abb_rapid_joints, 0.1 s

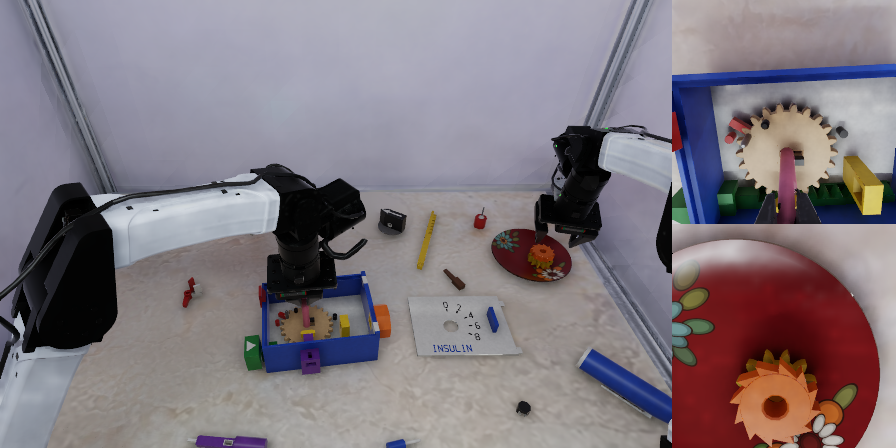R joints -3 127 109 -59 3 12, 481 -424 79, 20 -6 -98, -26 -97 1, 58. L joints -52 125 111 -68 -11 -57, 310 65 105, 21 1 -98, 10 -99 1, 9. Camera -169 10 665, 77 0 -64, 0 -100 0
T_ROB_R: MoveAbsJ [-3.2,127.5,108.8,-59.3,3.2,12.5], vmax, fine, tool0;
T_ROB_R: g_MoveTo 58.1;
T_ROB_L: MoveAbsJ [-51.8,125.0,110.5,-68.2,-10.5,-56.5], vmax, fine, tool0;
T_ROB_L: g_MoveTo 9.4;

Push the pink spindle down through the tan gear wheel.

T_ROB_R: g_MoveTo 58.2;
T_ROB_L: MoveAbsJ [-51.3,127.2,110.5,-67.2,-9.7,-56.2], vmax, fine, tool0;
T_ROB_L: g_MoveTo 2.6;
